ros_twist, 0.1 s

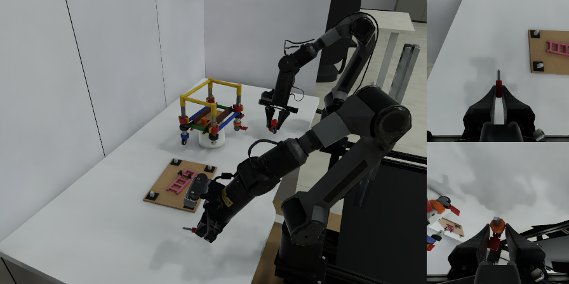R 182 -169 57, 4 49 -87, -85 -44 -28, 30. L 207 373 58, 52 9 -85, 17 -98 0, 11. Camera -31 842 643, 34 -77 -55, -91 -41 0

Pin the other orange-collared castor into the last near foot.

right_twist: {linear: {x: 0.000, y: -0.001, z: 0.006}, angular: {x: -0.01, y: -0.02, z: 0.00}}
right_gripper: {position: 0.019}
left_twist: {linear: {x: 0.000, y: 0.000, z: 0.000}, angular: {x: 0.00, y: 0.00, z: 0.00}}
left_gripper: {position: 0.000}
